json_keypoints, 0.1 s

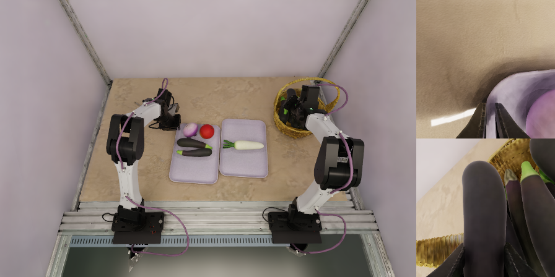R 478 -334 147, 76 2 -65, -41 -77 -49, 29. L 434 181 19, 17 -29 -94, -8 -96 28, 11. Camera -158 18 954, 49 1 -87, 0 -100 -1
{"right": {"points": [387.0, -336.1, 225.1, 487.9, -315.1, 158.9, 467.8, -353.1, 134.6]}, "left": {"points": [413.5, 215.7, 132.0, 432.5, 166.1, 23.2, 434.9, 195.9, 14.6]}}

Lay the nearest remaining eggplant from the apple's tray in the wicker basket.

{"right": {"points": [399.8, -340.3, 198.3, 493.8, -330.3, 123.7, 485.6, -345.7, 114.0]}, "left": {"points": [409.0, 216.2, 120.2, 424.5, 176.8, 7.4, 425.9, 196.2, 2.6]}}
